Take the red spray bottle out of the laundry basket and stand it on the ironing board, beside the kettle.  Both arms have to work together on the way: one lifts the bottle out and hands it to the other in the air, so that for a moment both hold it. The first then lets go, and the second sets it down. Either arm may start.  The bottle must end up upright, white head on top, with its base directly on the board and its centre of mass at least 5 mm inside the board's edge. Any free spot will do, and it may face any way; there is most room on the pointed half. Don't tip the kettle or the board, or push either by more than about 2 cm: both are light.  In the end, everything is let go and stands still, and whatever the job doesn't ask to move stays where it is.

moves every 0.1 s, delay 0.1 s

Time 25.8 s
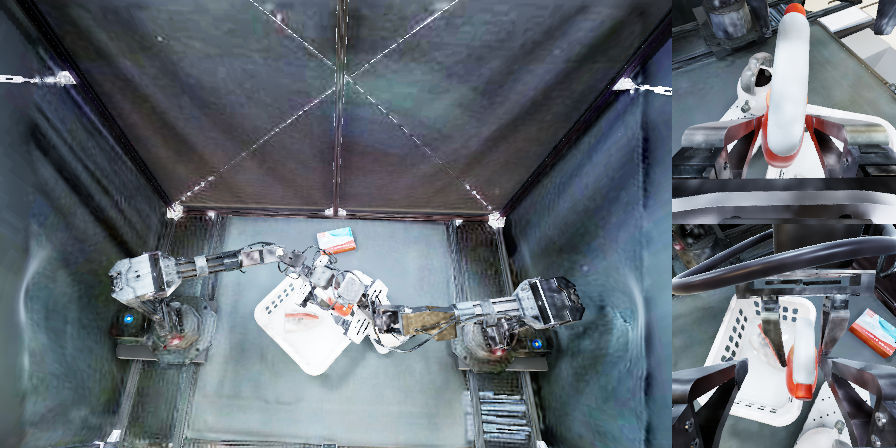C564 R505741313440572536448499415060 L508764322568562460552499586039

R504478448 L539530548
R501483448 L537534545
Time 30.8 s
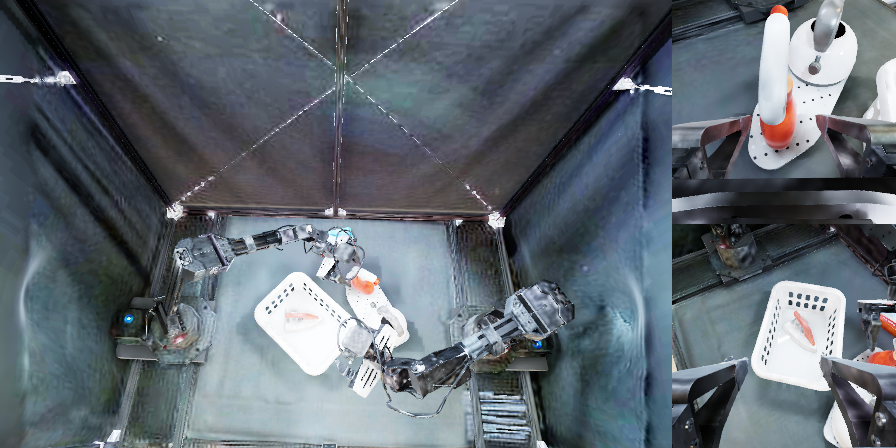C564 R506732287440571536448499415060 L520788348567562459552500585061

L478462513
L484471509
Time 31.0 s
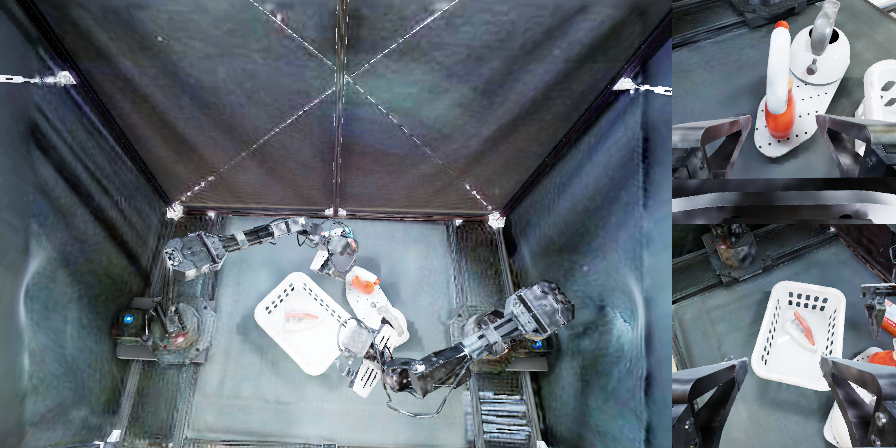C564 R506732287440571536448499415060 L516782351567562459552500585061

L489477506
L495485502
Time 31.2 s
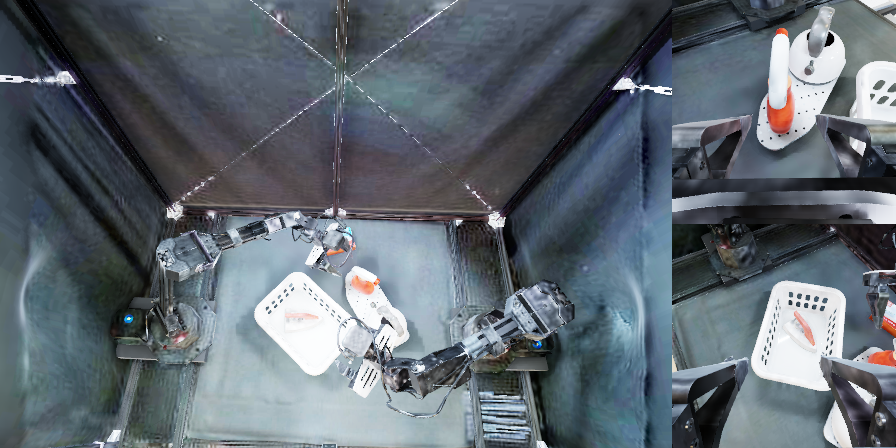C564 R506732287440571536448499415060 L513778353567562459552500585061

L498489501
L500492500
